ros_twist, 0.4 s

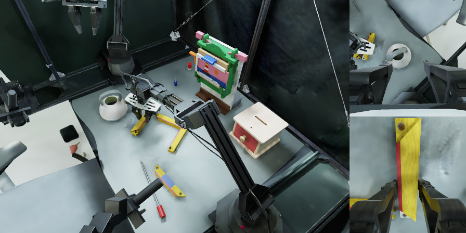R -73 89 20, -1 1 -100, -49 87 2, 26. L -149 301 362, -33 -34 -88, -71 71 -1, 48. Camera -311 -529 794, 35 55 -76, 84 -55 -1

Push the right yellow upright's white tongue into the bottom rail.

right_twist: {linear: {x: 0.000, y: -0.001, z: -0.002}, angular: {x: -0.02, y: 0.01, z: 0.01}}
right_gripper: {position: 0.039}
left_twist: {linear: {x: 0.000, y: 0.000, z: 0.000}, angular: {x: 0.00, y: 0.00, z: 0.00}}
left_gripper: {position: 0.048}
